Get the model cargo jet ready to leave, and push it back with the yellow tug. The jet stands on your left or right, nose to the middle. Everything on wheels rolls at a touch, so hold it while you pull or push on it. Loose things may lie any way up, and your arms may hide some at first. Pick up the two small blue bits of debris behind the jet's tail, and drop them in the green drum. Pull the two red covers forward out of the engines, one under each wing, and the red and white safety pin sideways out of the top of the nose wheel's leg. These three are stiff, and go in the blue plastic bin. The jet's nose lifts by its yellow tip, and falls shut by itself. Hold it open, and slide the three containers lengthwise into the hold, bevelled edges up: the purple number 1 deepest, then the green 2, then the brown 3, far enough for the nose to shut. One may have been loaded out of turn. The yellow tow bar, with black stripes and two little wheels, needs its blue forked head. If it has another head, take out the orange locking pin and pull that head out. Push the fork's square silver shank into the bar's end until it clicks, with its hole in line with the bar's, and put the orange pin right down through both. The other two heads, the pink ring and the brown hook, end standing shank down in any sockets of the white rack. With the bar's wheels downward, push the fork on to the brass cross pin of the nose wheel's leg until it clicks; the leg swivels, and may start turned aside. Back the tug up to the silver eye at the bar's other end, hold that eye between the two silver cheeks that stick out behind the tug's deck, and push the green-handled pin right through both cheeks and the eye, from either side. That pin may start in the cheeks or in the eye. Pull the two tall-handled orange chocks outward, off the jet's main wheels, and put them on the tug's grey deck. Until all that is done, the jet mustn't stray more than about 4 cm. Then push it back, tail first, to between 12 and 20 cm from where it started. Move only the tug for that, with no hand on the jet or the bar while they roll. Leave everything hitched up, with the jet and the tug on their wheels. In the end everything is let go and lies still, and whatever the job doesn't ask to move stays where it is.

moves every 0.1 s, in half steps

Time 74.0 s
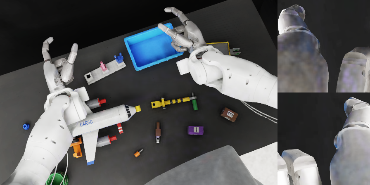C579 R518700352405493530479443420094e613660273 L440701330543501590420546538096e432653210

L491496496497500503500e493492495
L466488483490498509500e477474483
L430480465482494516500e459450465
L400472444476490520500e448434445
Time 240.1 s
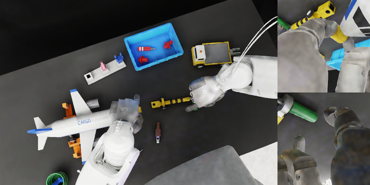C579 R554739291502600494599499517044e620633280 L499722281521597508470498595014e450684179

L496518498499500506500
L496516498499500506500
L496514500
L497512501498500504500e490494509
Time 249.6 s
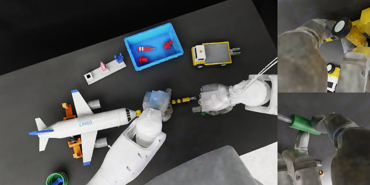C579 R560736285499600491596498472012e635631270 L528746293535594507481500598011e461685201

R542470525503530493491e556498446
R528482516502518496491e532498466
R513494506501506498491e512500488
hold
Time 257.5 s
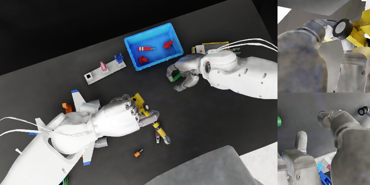C579 R531734308467581451533461414027e621647276 L506685273558574534567433531010e420637195

R496452463439532520500e532526470
R500440470442528523500e533522469
R503430477448522525500e533518469
R507426483452516525500e530514471
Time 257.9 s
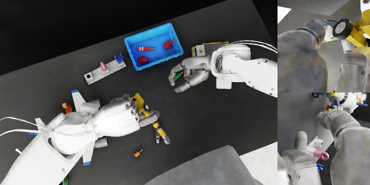C579 R531719303443546432528433431027e627652269 L506685273558574534567433531010e420637195

R511430490461512525500e526510474
R513436495469510521500e522506479
R512450498478506517500e515504485
R507472499489502510500e508502491
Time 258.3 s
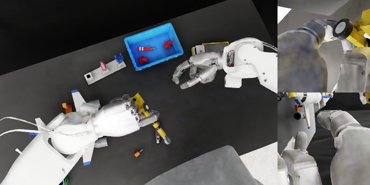C579 R533706302434523428535425444027e632653265 L506685273558574534567433531010e420637195

R503492499e503502497
hold
hold
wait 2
R494500493497502503500e501504498
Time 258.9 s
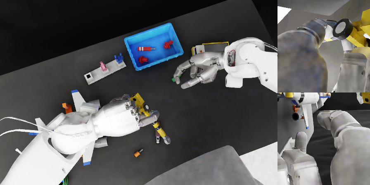C579 R533706301434521428535424445027e632654265 L506685273558574534567433531010e420637195

R482498475488504508500e501512492
R466492453474508515500e501524483
R454488435462514523500e503534473
R452484425452518525500e505542463
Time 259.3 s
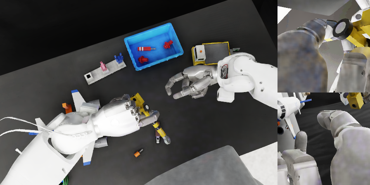C579 R525703290427494432543419460027e633659260 L506685273558574534567433531010e420637195

R456478425443522526500e507546453
R464474428434524526500e511544444
R472474434429526524500e512542438
R483476445429526519500e514536432
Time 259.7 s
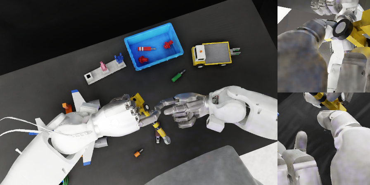C579 R518696276422451462555417494027e635668248 L506685273558574534567433531010e420637195

R494480454429524517500e515528430
R502484464433520515500e515520430
R507488473439518511500e514514436
R509494478449514508500e515506445
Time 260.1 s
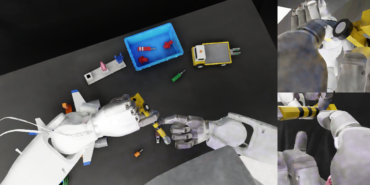C579 R518692269425434503565428523027e638672234 L506685273558574534567433531010e420637195

R509498484463510506500e509502458
R507500490478506501500e506500476
R502502494491500501500e503500493
hold
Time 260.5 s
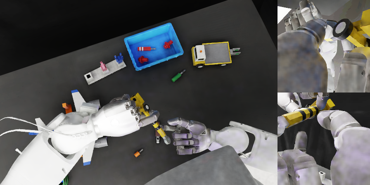C579 R519692267427434515567433531027e639673229 L506685273558574534567433531010e420637195

hold
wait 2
R497498501506496502500
R495498502510492507500
R491498505515486511500
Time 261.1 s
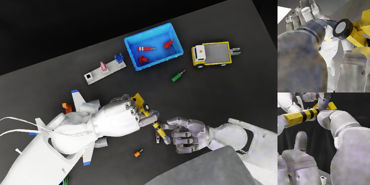C579 R519692268429430507568433531027e637674231 L506685273558574534567433531010e420637195

R489498506520482515500
R489496506522480516500
R489496506520480515500e470508548
R493496506512490507500e487494546
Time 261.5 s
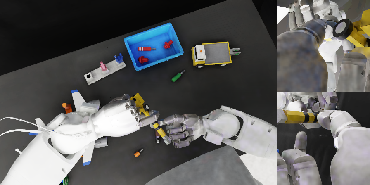C579 R516691269437424488571437532027e630678238 L506685273558574534567433531010e420637195

R493492506510492507500
R488490502511488509500
R483482499508494506500
R483480495e500486530
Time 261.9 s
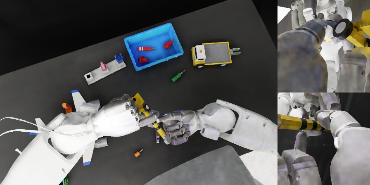C579 R514688268441422480572438532027e628678242 L506685273558574534567433531010e420637195

R486484496e503480534
R495492502501500498471
R499500502500500500471
R501500503500500500492
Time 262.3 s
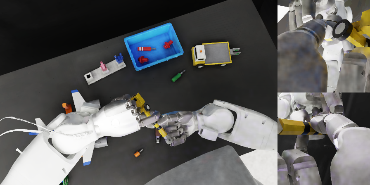C579 R512687268441422479571438532011e628676246 L506685273559573534567432531010e420637195

R501500503500500500492
R501500503500500500492
hold
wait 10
L498502499499498502525
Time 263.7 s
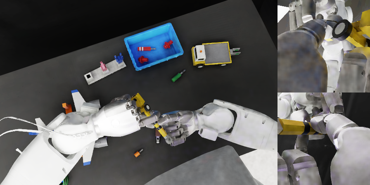C579 R512687268441422479571438532011e628676246 L506685273559573534567432531012e420637195

L498502499499498502525
L497502501500500500515
hold
hold
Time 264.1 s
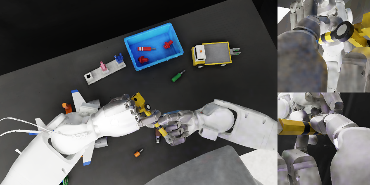C579 R512687268441422479571438532011e628676246 L506685273558574534567433531029e420637195

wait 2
L493492495
L486482492
L484480491
L484480491
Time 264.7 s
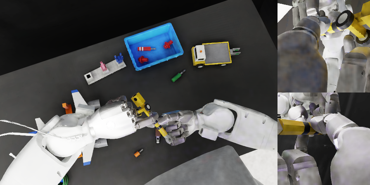C579 R512687268441422479571438532011e628676246 L503681271559573534567432531029e419635192

L483480493e494474489
L489488495e495474496
L496494500
hold
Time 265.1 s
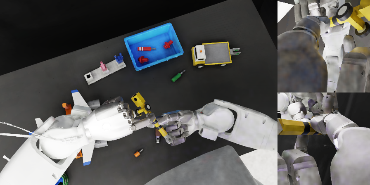C579 R512687268441422479571438532011e628676246 L502680270559574534567433531029e418631190

hold
hold
L474472504499494506500e494482478
L431420503496482514500e486456435
L427410497497482512500e490458426
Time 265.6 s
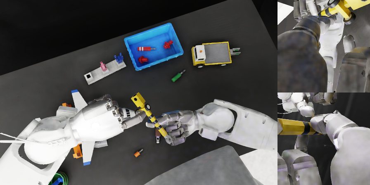C579 R512687268441422479571438532011e628676246 L493669271552577537568437537029e417627184

L464454498499492506500e496482463
L494492499
hold
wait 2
L498502510498496499500e499500506
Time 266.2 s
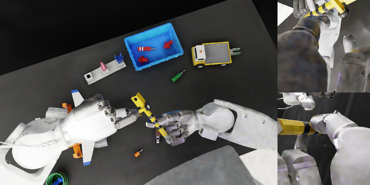C579 R512687268441422479571438532011e628676246 L490666271549578538568438540029e416625181

L495510537490486493500e502502525
L491524572480472487500e505506550
L484544602471460486500e511512570
L480564622465452485500e519516587
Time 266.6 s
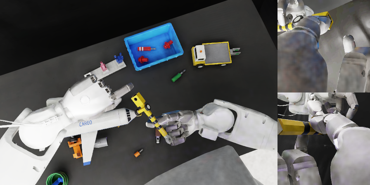C579 R512687268441422479571438532011e628676246 L487673289547580536548442566029e418627192

L477584634460444487500e529520600
L476602636458438491500e542526605
L475618624456436496500e554530606
L478628606455438503500e565534602
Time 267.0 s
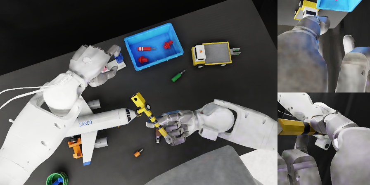C579 R512687268441422479571438532011e628676246 L479697318535589529504468595029e428632214

L485626585458440506500e574536595
L494616560461444509500e580534582
L500600539464452513500e581532570
L508580523468460513500e577530555
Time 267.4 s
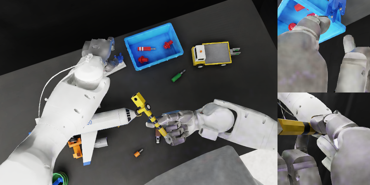C579 R512687268441422479571438532011e628676246 L476720330518597513465494594029e444639231

L513560510476468511500e567524542
L514542502482478507500e551516528
L511522500489488504500e530510515
L504508500e511504505
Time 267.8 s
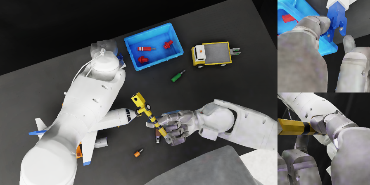C579 R512687268441422479571438532011e628676246 L478728331512599504452502588029e454643236

hold
hold
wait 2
L502506501
L502512501
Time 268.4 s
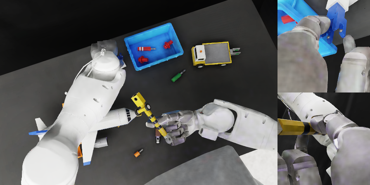C579 R512687268441422479571438532011e628676246 L478729331512599503452503587029e454643237

L504514500
L504512500
L504510500
L502508501
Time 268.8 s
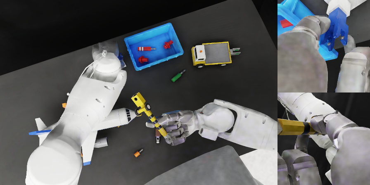C579 R512687268441422479571438532011e628676246 L479731331512599503452503587029e456645237

L502508501
L502506501
L504506502
L504506502
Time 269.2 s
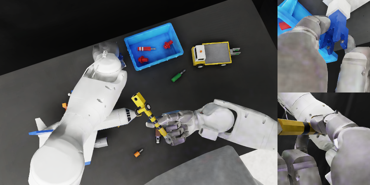C579 R512687268441422479571438532011e628676246 L479733331512599503451503587029e457646237

L503506499
L502506501502498501500
L502506501
L502506501
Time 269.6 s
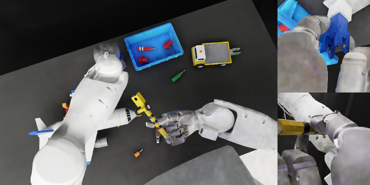C579 R512687268441422479571438532011e628676246 L479734331511599504451502587029e458647237

L502506501
L503508499
L502508501
L502506501
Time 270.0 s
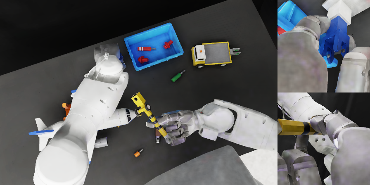C579 R512687268441422479571438532011e628676246 L479736331511599504451502587029e459648237

L502504501
L502500501500500500469
L502500501500500500469
L502500501500500500489
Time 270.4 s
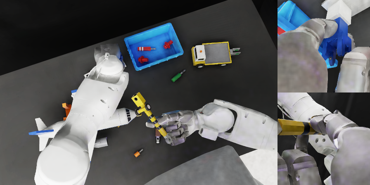C579 R512687268441422479571438532011e628676246 L479736331511599504450502587013e459648237

L503500499500502500490
L501500498500502500490
hold
hold
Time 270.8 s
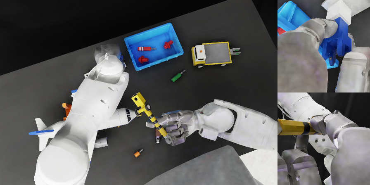C579 R512687268441422479571438532011e628676246 L480736331511599504451502587013e458648237

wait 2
L500488500
L500476500
L497472501
L497472501
